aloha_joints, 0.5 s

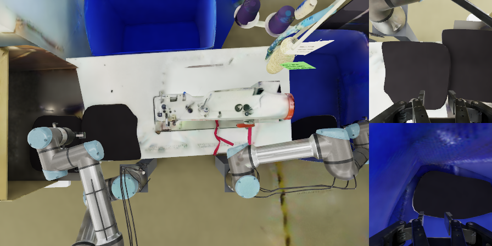R joints 12 -24 66 -132 -90 -91, 295 -1035 -178, -1 0 -100, -23 97 0, 41. L joints 107 -115 120 -94 -90 14, 254 517 267, -1 0 -100, -5 100 0, 45. Camera 293 3 1459, 2 0 -100, 0 -100 0
[1.864, -2.015, 2.086, -1.638, -1.569, 0.246, 0.52, 0.217, -0.420, 1.148, -2.300, -1.574, -1.581, 0.47]

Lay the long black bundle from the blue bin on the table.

[2.025, -1.828, 2.275, -2.014, -1.568, 0.408, 0.51, 0.229, -0.120, 0.877, -2.473, -1.554, -1.584, 0.48]
